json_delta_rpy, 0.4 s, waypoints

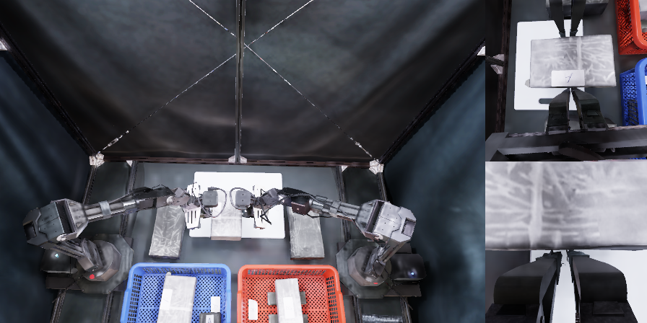R 169 -30 111, -2 54 -84, 100 2 -1, 0. L 162 98 124, 4 -54 -84, -100 -7 0, 0. Camera -211 -1 1255, 46 -2 -89, 1 -100 3

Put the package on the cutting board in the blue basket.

{"right": {"position": {"x": -66.0, "y": 41.6, "z": 52.8}, "rotation": {"roll": 2.7, "pitch": -1.0, "yaw": 1.5}}, "left": {"position": {"x": -66.2, "y": 19.2, "z": 36.3}, "rotation": {"roll": 0.3, "pitch": 0.2, "yaw": -2.1}, "grip": 0.01}}
